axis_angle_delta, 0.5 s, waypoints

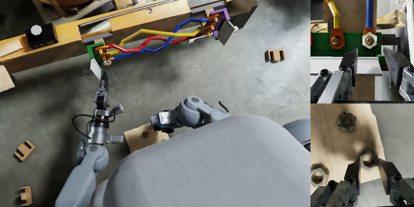R 204 -28 14, 7 37 -93, 98 -20 -1, 25. L 422 95 223, 90 -44 1, 1 -1 -100, 35. Camera 101 23 1206, 16 -6 -98, -35 -94 0

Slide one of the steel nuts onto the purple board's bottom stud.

right position: 0.1 0.0 1.3; rotation: -0.17 0.98 -0.06 0.2; gripper: 0.0
left position: -0.7 -0.2 -0.5; rotation: 0.27 0.92 -0.28 3.0; gripper: 4.2
